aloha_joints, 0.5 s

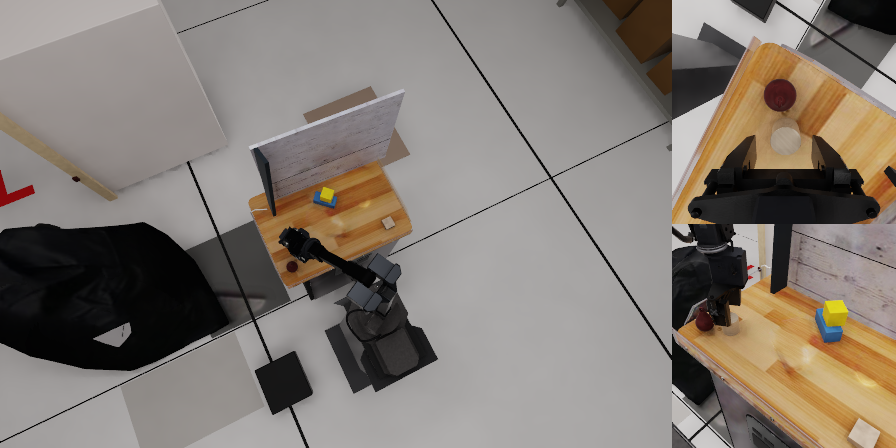R joints 27 6 32 -4 54 90, 245 116 50, -1 0 -100, 86 51 0, 52. Camera -10 154 1151, 24 -14 -96, -44 -90 2
[0.475, 0.101, 0.557, -0.065, 0.935, 1.562, 0.93]

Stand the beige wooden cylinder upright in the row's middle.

[0.476, 0.186, 0.583, -0.071, 0.827, 1.572, 0.94]
